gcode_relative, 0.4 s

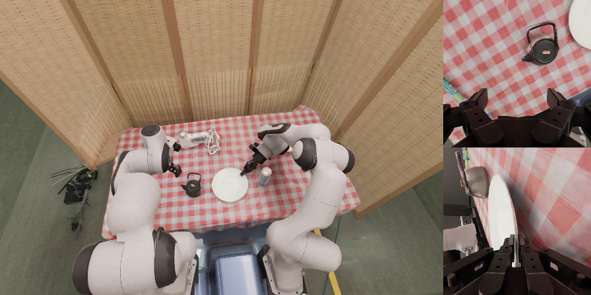R 450 -105 36, -50 72 -49, 27 -41 -87, 5. L 365 274 246, 0 -1 -100, -43 -90 1, 79. Camera -144 36 1212, 55 -2 -83, -4 -100 -1

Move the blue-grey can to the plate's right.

T1 G91 G1 X-0.2 Y-0.1 Z0.5 A0.0 B0.0 C0.0 S0.3
T2 G91 G1 X0.1 Y0.1 Z0.1 A0.0 B0.0 C0.0 S79.3
